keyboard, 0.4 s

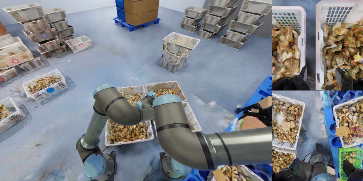R 530 493 169, -19 98 -7, 37 1 -93, 88. L 131 1008 465, 2 98 -20, -99 0 -12, 61. Camera 1238, -1 78 63, 100 1 0

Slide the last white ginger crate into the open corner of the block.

R> x1 L> a10 f3 w4 q2 z9
